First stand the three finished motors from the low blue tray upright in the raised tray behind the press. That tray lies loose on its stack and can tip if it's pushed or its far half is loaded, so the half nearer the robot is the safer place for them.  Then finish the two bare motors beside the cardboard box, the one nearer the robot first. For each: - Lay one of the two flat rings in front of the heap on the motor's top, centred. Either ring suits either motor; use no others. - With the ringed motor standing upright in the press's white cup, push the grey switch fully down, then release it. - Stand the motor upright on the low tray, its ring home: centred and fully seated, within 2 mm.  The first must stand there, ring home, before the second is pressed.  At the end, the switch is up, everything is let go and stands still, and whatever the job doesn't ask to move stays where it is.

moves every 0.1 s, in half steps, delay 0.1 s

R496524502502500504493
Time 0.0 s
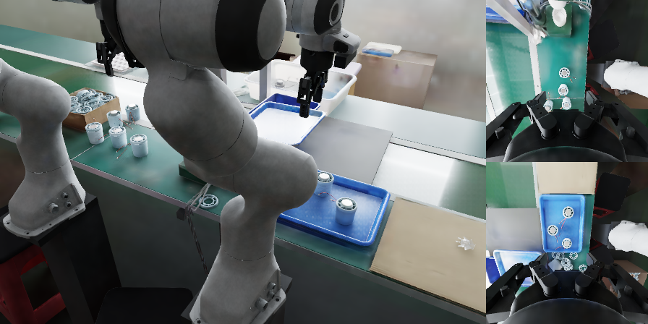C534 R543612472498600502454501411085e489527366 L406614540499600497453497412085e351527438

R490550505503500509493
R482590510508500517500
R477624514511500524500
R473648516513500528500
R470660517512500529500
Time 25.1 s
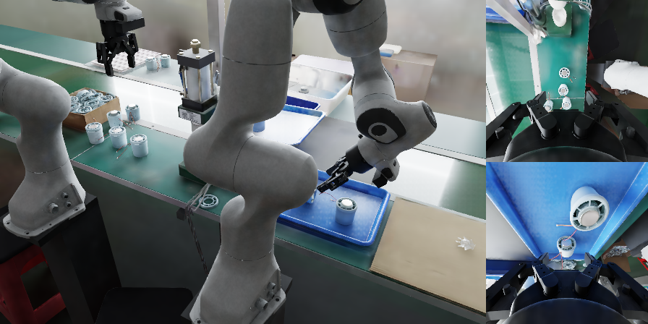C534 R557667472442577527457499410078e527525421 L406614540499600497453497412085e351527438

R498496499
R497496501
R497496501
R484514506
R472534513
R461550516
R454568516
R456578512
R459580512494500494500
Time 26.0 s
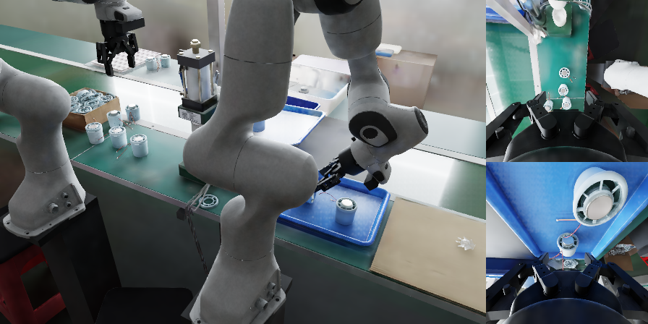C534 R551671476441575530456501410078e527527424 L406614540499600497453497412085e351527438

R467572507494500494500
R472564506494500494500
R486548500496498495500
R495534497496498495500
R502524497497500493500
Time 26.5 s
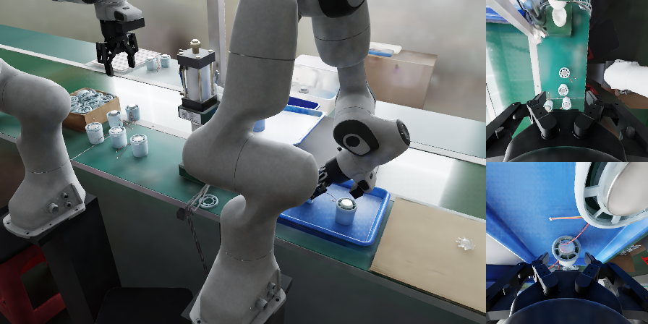C534 R545679477440575529456500410078e528530431 L406614540499600497453497412085e351527438

R507518500497500493500
R507516500497500493500
R506516499497500493500
R503514499
R501512498
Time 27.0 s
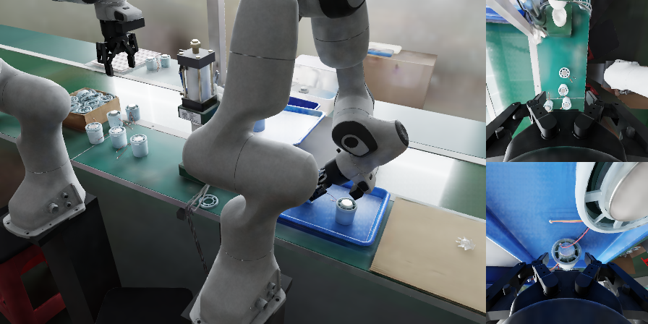C534 R546681478442576529456501410078e528530432 L406614540499600497453497412085e351527438

R499508497
R502504497
hold
R503498499
hold
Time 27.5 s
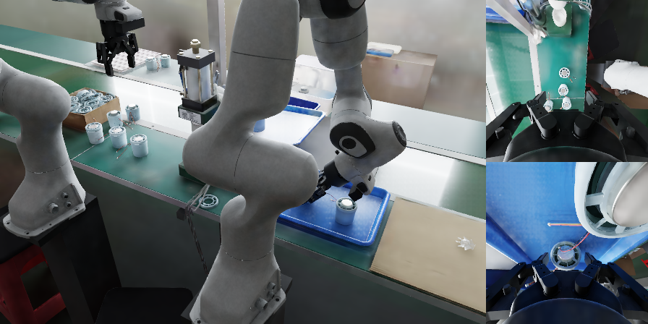C534 R546682477443577528456500410078e529531433 L406614540499600497453497412085e351527438

hold
R499496502
R499496502
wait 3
R499496502500500500460
R499496502500500500460
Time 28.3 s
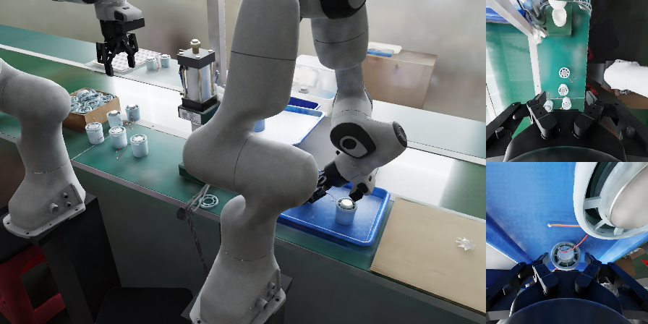C534 R546682477443577528456500410075e529531433 L406614540499600497453497412085e351527438

R499496502500500500460
R499496502500500500460
R499496502500500500460
R499496502499500502460
R499496502499500502460
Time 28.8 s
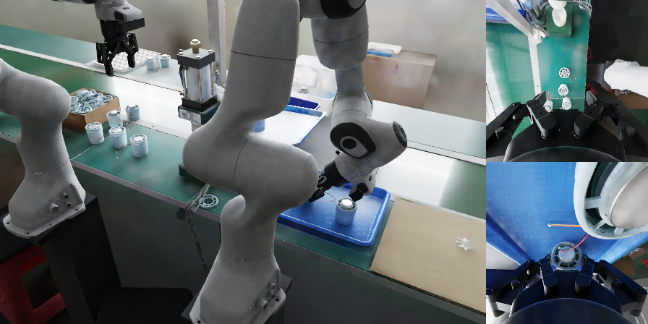C534 R546682477443577528456500410052e529531432 L406614540499600497453497412085e351527438

R499496502499500502460
R498466499
R498434499
R497388498
R493348496
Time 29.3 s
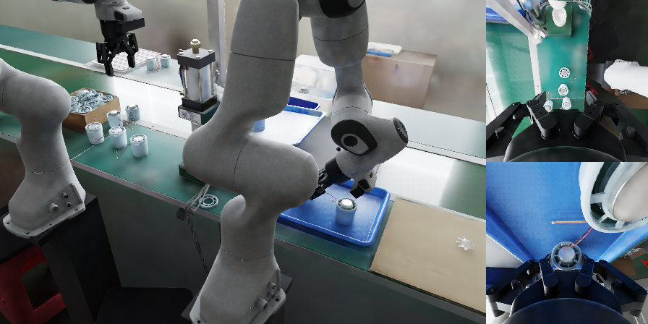C534 R547677479443578527457500410052e526528427 L406614540499600497453497412085e351527438

R488330507502494489490
R482324517504488479490
R472366539508478462490
R466410557508470450490
R467462569507464438490
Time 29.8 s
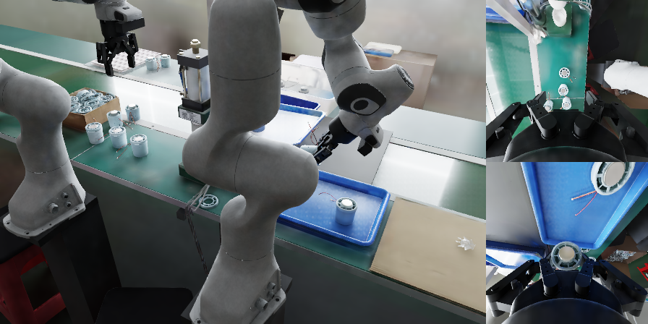C534 R548649486453584526467511406052e516520407 L406614540499600497453497412085e351527438

R471496574505462432490
R479512577504460431490
R485516578505460432490
R491516580507460431490
R495518585508460432490
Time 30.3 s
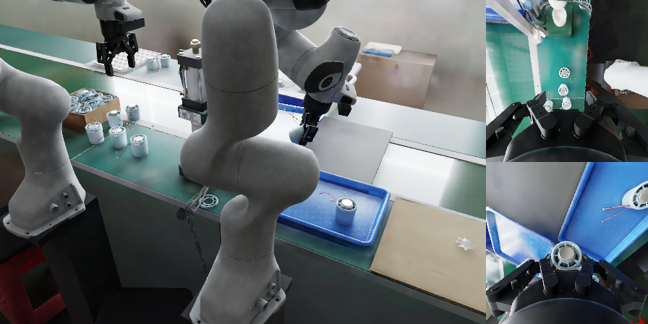C534 R543646502487596523501523403052e509519403 L406614540499600497453497412085e351527438

R496520581507464438490
R494522577506468442490
R500524571506470449490
R504520567506474454490
R506518554506482468490
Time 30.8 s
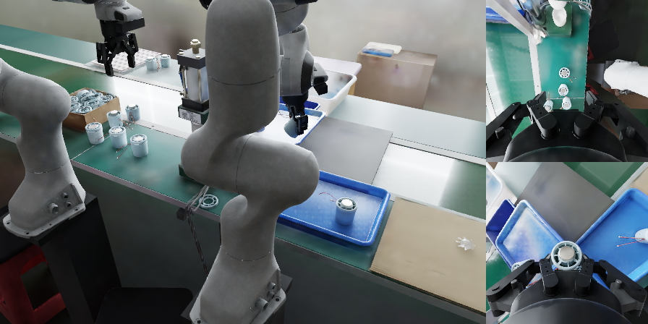C534 R541647515519594528532521408052e508520410 L406614540499600497453497412085e351527438

R504516560507482471490
R503516566506480468490
R501514584508474458490
R498516596509468449490
R501522603508468443490
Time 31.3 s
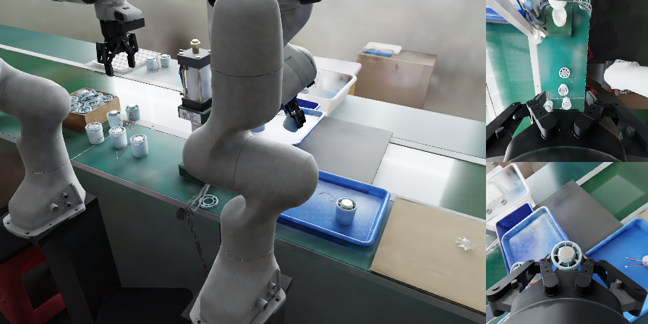C534 R541646525536586537552514416052e511522418 L406614540499600497453497412085e351527438

R499526609508466439490
R498548592508476455490
R498568570505484470490
R504564545503494485490
R510548528501498491490
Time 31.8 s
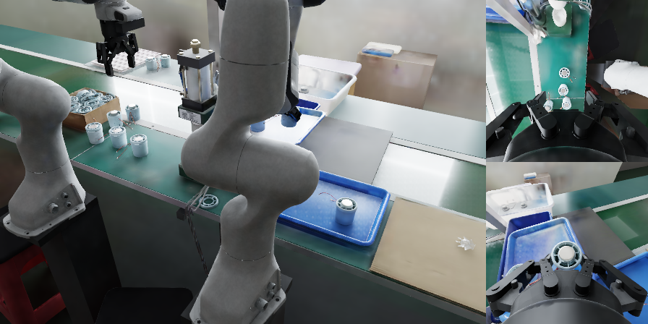C534 R539652537550572547567502426052e513525428 L406614540499600497453497412085e351527438

R511528519
R511514516
R509508513
R510510511
R506512509
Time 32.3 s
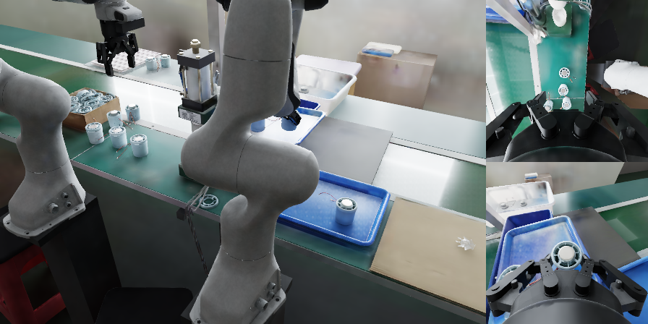C534 R540654539551571548568501426052e514527433 L406614540499600497453497412085e351527438

R503512507
R501508503
R501504503
hold
R503496499
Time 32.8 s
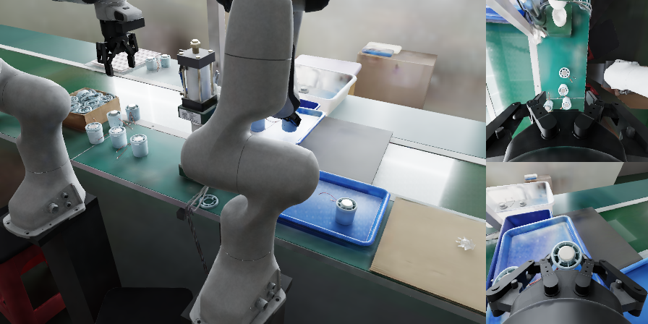C534 R540656540552571548567500426052e515528435 L406614540499600497453497412085e351527438

R502496497
R502498497
R502498497
R500498496
R500498496
R499498497
R499498497
R499508494
R500520493
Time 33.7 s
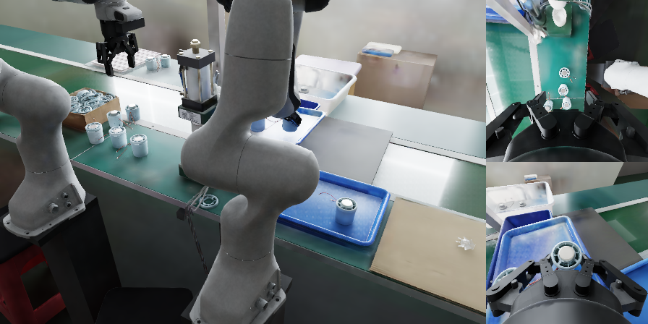C534 R541655540552571548567500426052e515529435 L406614540499600497453497412085e351527438

R500526493
R498534492
R500530493
R499522494
R499514497
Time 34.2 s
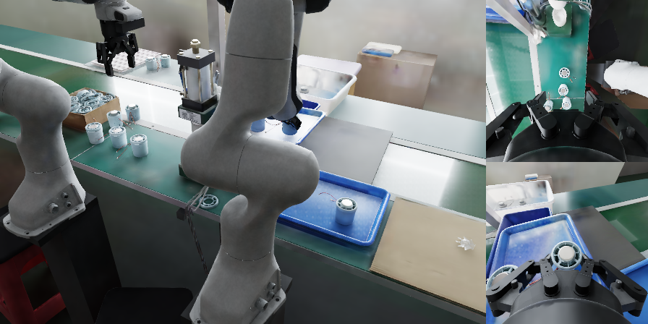C534 R541659539552571548568500426052e515529436 L406614540499600497453497412085e351527438

R500508500
R500506500
R500506500
R500506500
R500506500
hold
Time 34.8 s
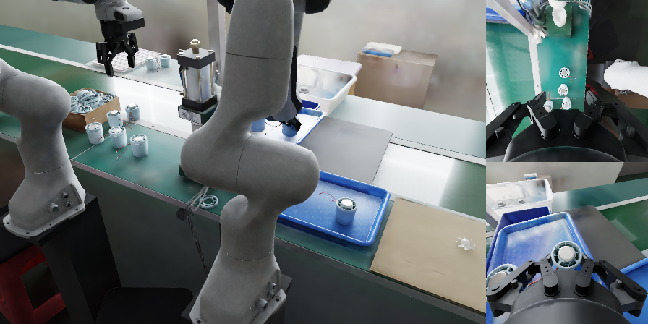C534 R541660539552571548567500426052e515530437 L406614540499600497453497412085e351527438

hold
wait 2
R501498503
hold
R501498503500500500523
R501498503500500500523
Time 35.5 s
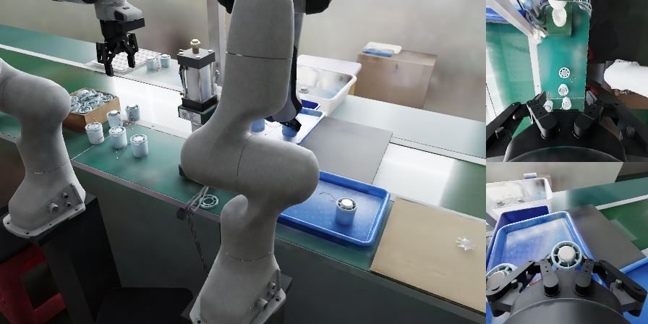C534 R541660539552571547567500426052e515530437 L406614540499600497453497412085e351527438

R499498502500500500523
R500500500500500500516
R487474487500500500508
R476450478
R465418458499502502500
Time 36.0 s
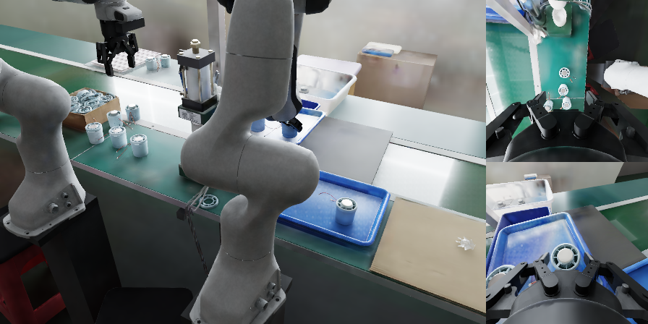C534 R540659540552570548567501426075e514528434 L406614540499600497453497412085e351527438

R455392438498504503500
R480410394494518517500
R507440360492532531500
R538480334492544542500
R559508324492550550500
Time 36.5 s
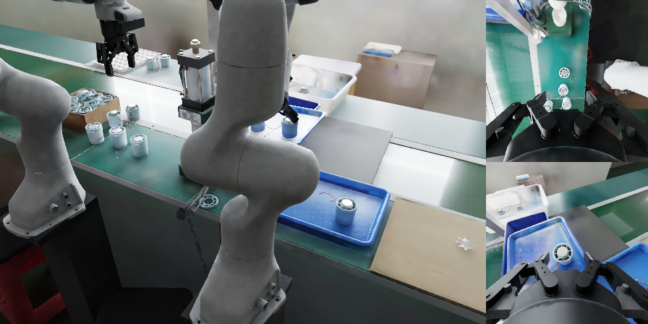C534 R538647528551576539555506417075e510523421 L406614540499600497453497412085e351527438

R565524325493554555500
R563528331495554556500
R559526338498554556500
R554524345500554555500
R552522348501554553500
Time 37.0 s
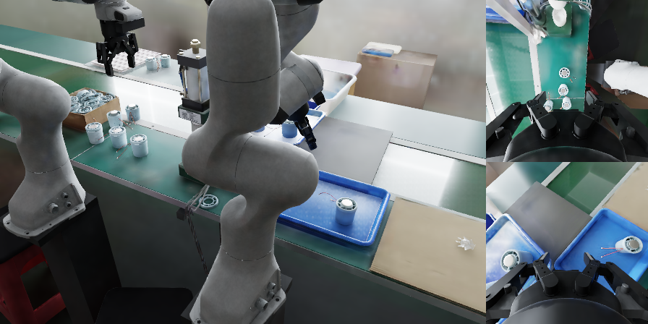C534 R553654498535593516515511402075e510520408 L406614540499600497453497412085e351527438

R552520353504554553500
R550520356504554553500
R546522358504554553500
R543520363503552552500
R539520373502550549500
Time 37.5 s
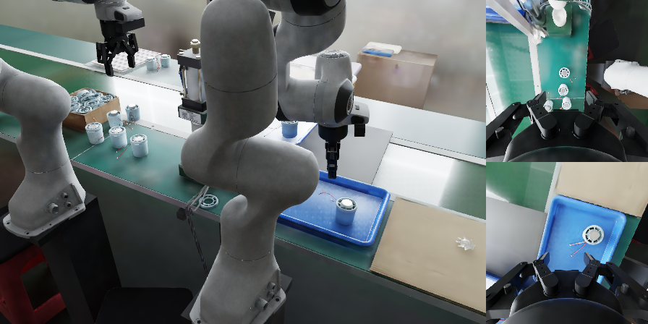C534 R566660471507600505473506404075e513519399 L406614540499600497453497412085e351527438

R530514398505540541500
R524510422504532534500
R513502461506518520500
R506498487507508512500
R501496503506502506500
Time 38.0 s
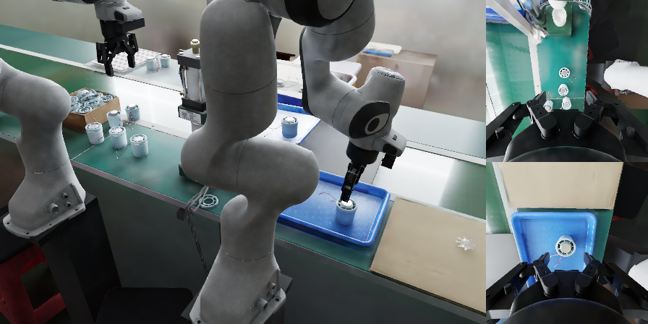C534 R571663455489599504453499412075e516520395 L406614540499600497453497412085e351527438

R497496505505500503500
R498496506505500503500
R498496506505500503500
R498496506
hold
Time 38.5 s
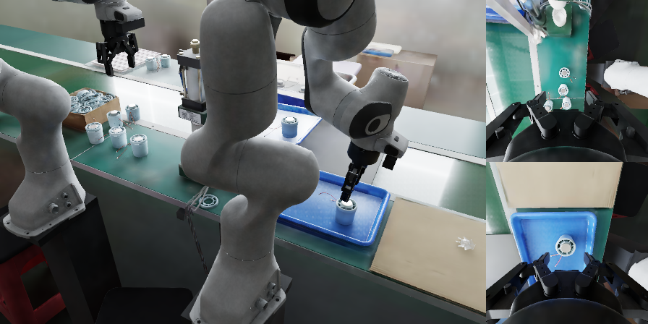C534 R571662455488599506452499412075e516520395 L406614540499600497453497412085e351527438

hold
hold
hold
hold
R500520500
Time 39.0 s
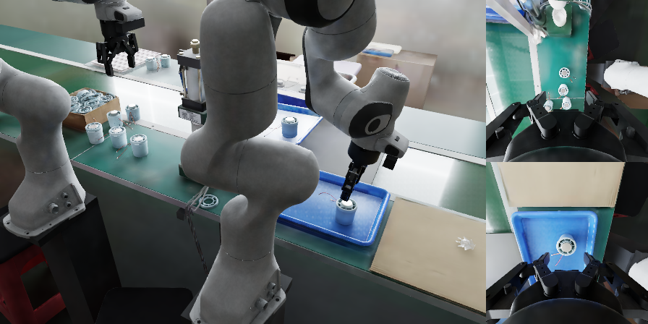C534 R571662456488599506453500412075e517520396 L406614540499600497453497412085e351527438

R500542500
R501562498
R507578497
R512584493495498492500
R515584491494498491500
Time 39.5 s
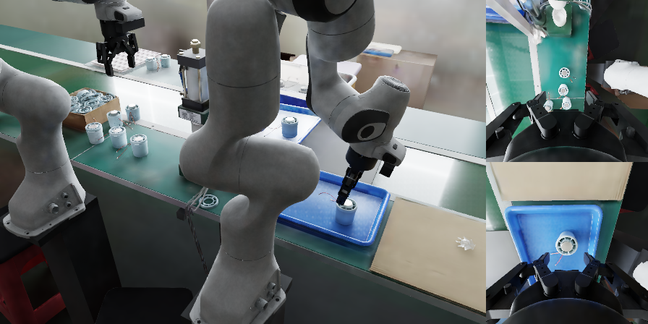C534 R569669457484598510452501412075e519520403 L406614540499600497453497412085e351527438

R519576489492498490500
R523566491492498490500
R522548492492498490500
R519534493492498490500
R518522495494498491500
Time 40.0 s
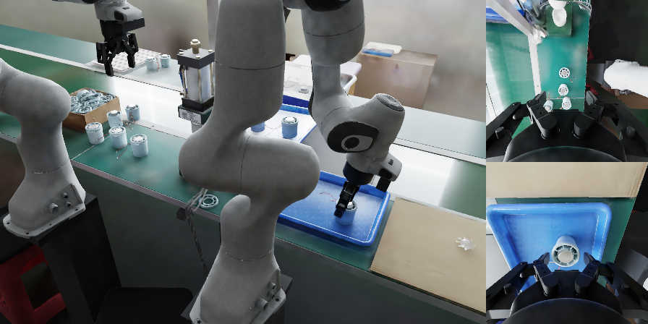C534 R569678456484598509453500412075e521523417 L406614540499600497453497412085e351527438

R515514495495500492500
R512512496495500492500
R510512495495500492500
R509512494497500493500
R504510493
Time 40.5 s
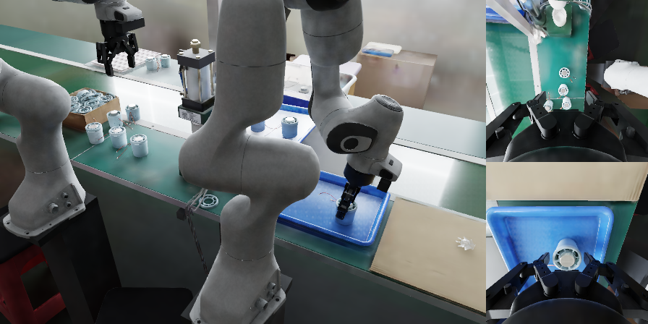C534 R571679456487599508453501412075e522524420 L406614540499600497453497412085e351527438

R504506493
R502502494
R502498497
hold
R499496502
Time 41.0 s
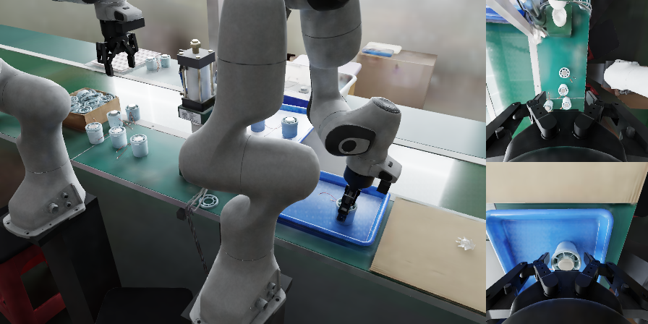C534 R571680455488599506453500412075e522524421 L406614540499600497453497412085e351527438

R498496503
R498496503
R498496503
R498496503
R498496503
R498496503
R499496502502500501460
R499496502500500500460
R497498501499500502460
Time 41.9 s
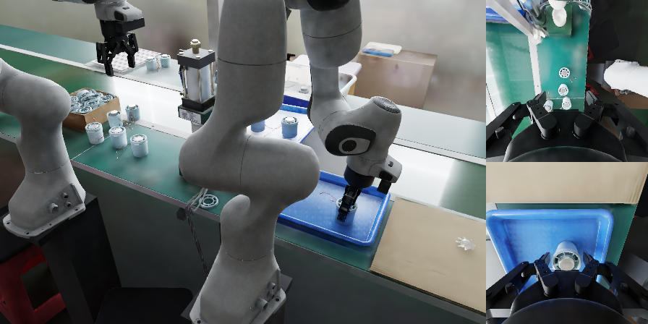C534 R571680456488599507453501412062e522524421 L406614540499600497453497412085e351527438

R498498499499500502460
R497500498499500502460
R497500498499500502460
R497500498499500502460
R497500498499500502460
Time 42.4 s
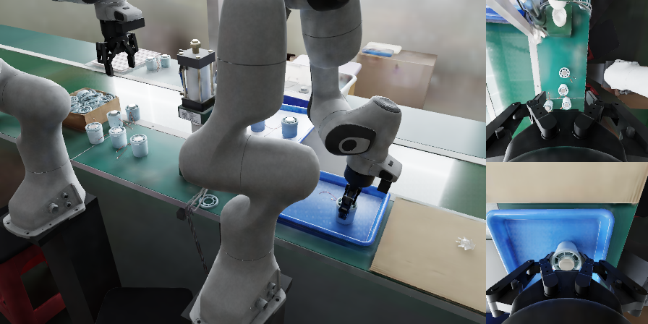C534 R571680456488599507453501412052e522524420 L406614540499600497453497412085e351527438

R497470498
R497442498
R496396500
R489360502505504503490
R484334506508506503490
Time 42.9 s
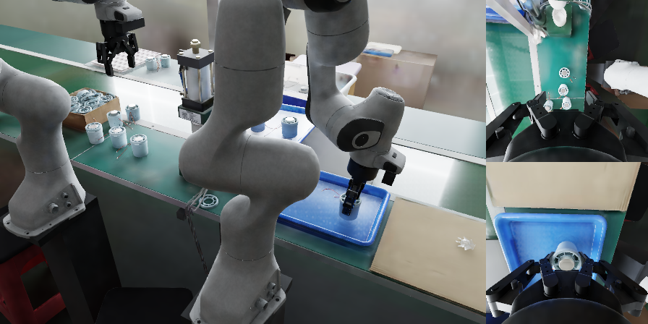C534 R573671455489599502456497410052e519522407 L406614540499600497453497412085e351527438

R483320504511506502490
R474324522509506501490
R465332539507506500490
R446378577
R432422606
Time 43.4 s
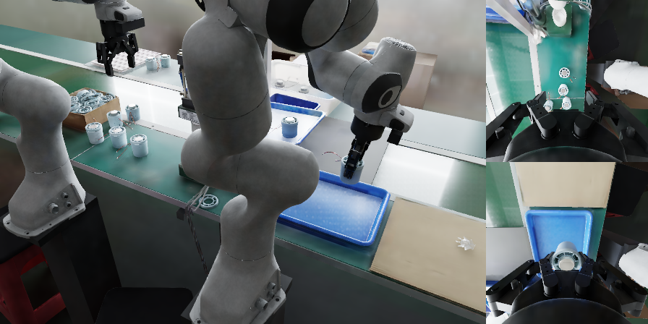C534 R569641460487599508454501411052e510521380 L406614540499600497453497412085e351527438

R419466626
R409492641494502501490
R411504650493502503490 L489518514500486500493
R418510654496504502490 L479534529500472500493
R425512661 L462562552502450501495
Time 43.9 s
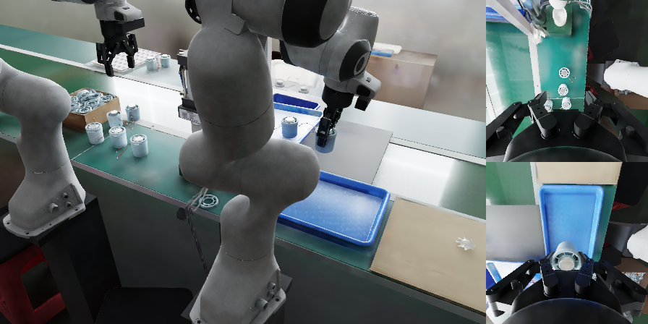C534 R552635482488599508455502411052e509521383 L405614540499600496456496410078e353526439

R428514663 L454584572503436499500
R427516665 L447600582502426501500
R424516667 L444606588502422501500
R421516671 L444608590502420501500
R420518672 L446608591502418501500
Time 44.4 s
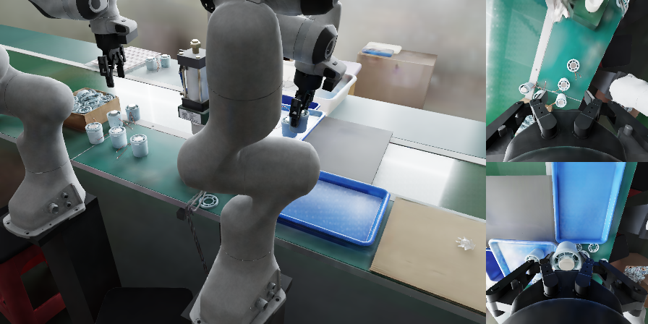C534 R537635506488599507454501411052e510519401 L395629552500600498498498400078e360523448

R420520672 L445608593502418501500
R419522671 L447608594502418501500
R434550643 L446608596500418500500
R449576617 L448606600500418500500
R471598579 L450602601500420500500
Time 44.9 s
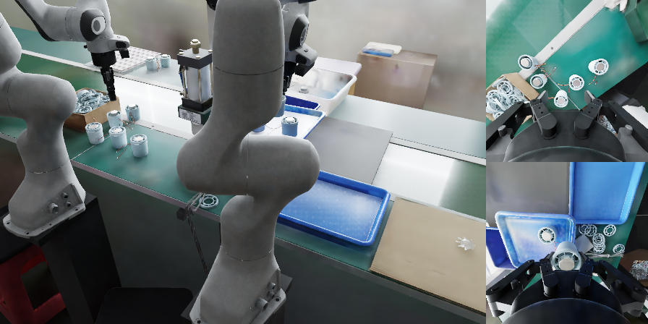C534 R524637530489599507455501411052e509522420 L384647566501600499547499412078e367519469

R485608552 L452600600502424501500
R493602536 L462588589501436503500
R493592529 L469574578501446503500
R492562528 L481550559502466501500
R491538525 L491530544502480501500
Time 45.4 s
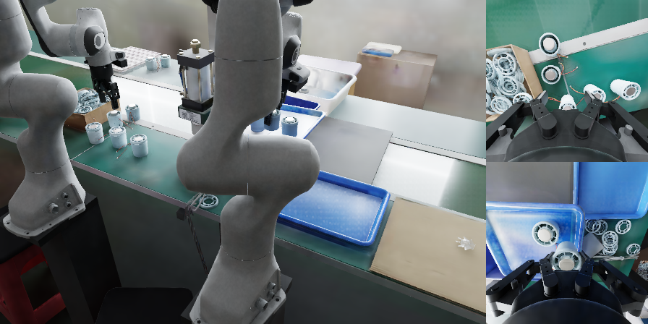C534 R523654533489599505452499412052e508527432 L377661577501600499576499435078e369521489

R491520525 L496514533502490501500
R492510523 L498506525502494501500
R492508523 L500504522
R492510523 L500504519
R494512520 L499506516
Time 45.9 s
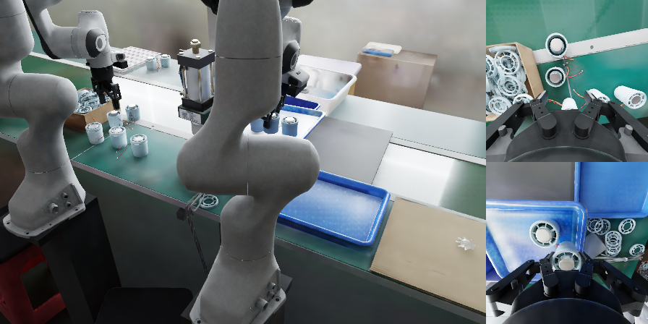C534 R522655535489599506452500412052e508528435 L376662579500600499579499438078e370522493

R497512515 L500506512
R500510507 L497506508
R502504504 L498504503
hold
R501496498
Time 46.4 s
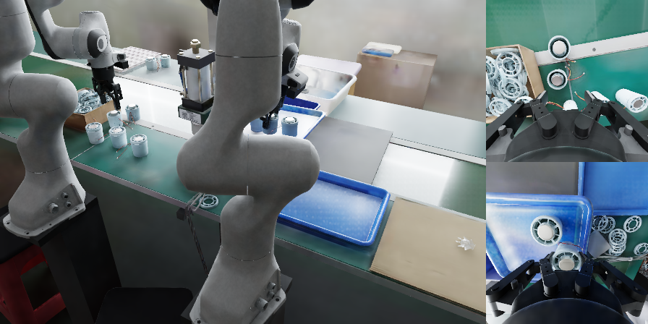C534 R522657537488599507453501412052e508529437 L376664581500600499579499439078e370523495

R499496497
R498496496
R498496496
R498496496
R498496496
R499496497
R499496497
R499496497 L501496503503512499500
R499496497 L499496509503524499500
R500496496 L497496515501544498500
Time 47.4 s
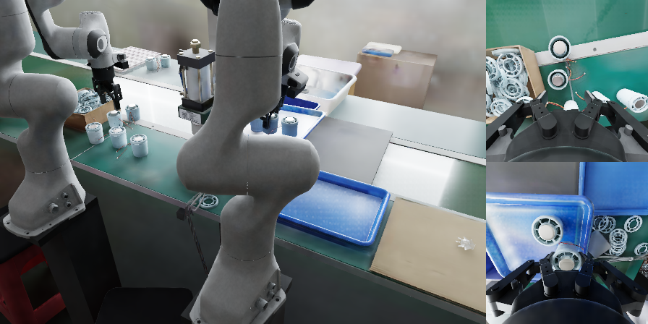C534 R522656537488599507453501412052e508529437 L376663582500600500577500437078e370523495

R500498496 L497496519500558500500
R500498496 L495496526498568499500
R499500494 L493498529498572499500
R499500494 L494502527496572500500
R499502494 L495506526496570500500
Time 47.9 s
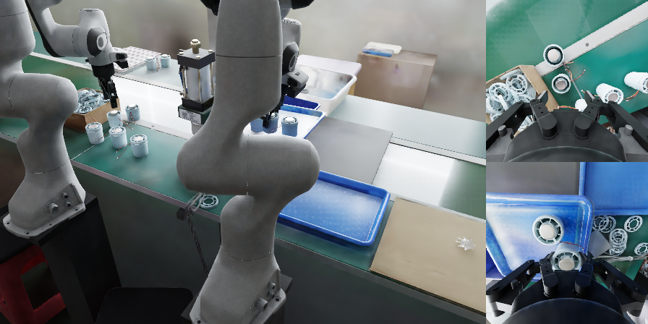C534 R522656537488599508453501412052e508529437 L375661586500600502549502413078e370523496

R499502494 L499508521493560500500
R499502494 L499508516493550500500
R499500494 L501508510493534500500
L502508504494522498500
L503508499494514498500
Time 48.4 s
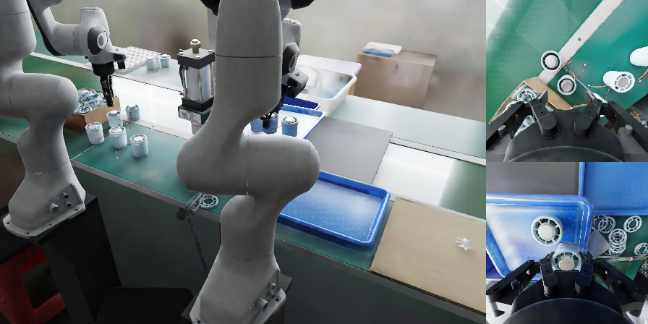C534 R522656537488599507453501412052e508529437 L374662589499600503525503403078e370524498

L503506499494510498500
L506506499494508498500
L506506499494506498500
L504506500494504498500
L503504499
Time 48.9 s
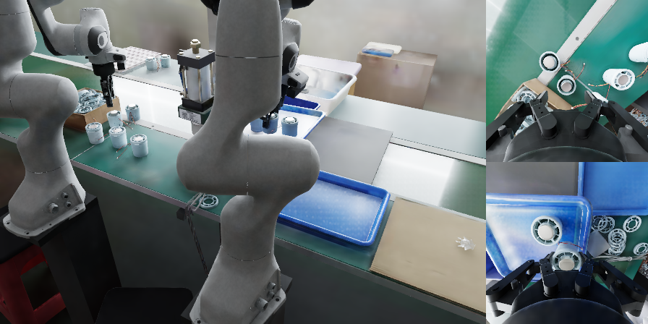C534 R522656536488599507453501412052e508529436 L374662589500600501522501402078e370524499

hold
hold
hold
hold
hold
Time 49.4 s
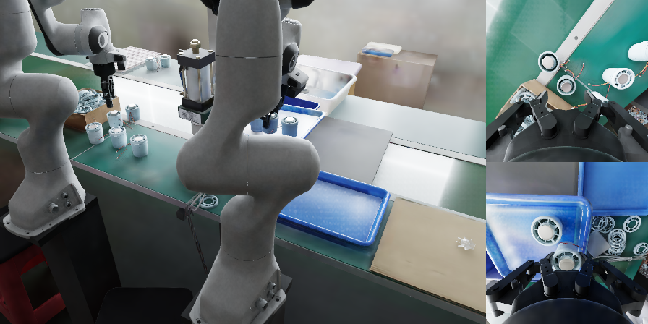C534 R522656536488599507453501412052e508529436 L374663589500600500521500402078e370525500

hold
hold
hold
R501512503 L500520500
R499522502 L500542500
R499530502 L500562500
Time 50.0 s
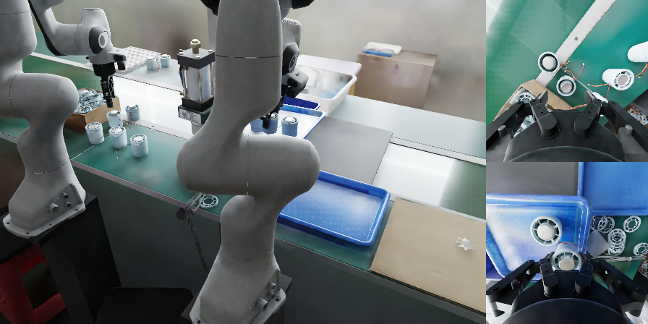C534 R522656536488599507453501412052e508529436 L375664588500600499521499402078e370525502

R500536504 L501576503
R501532510 L500578507
R501526513 L500576507
R502520516 L501566510
R504516517 L500558512
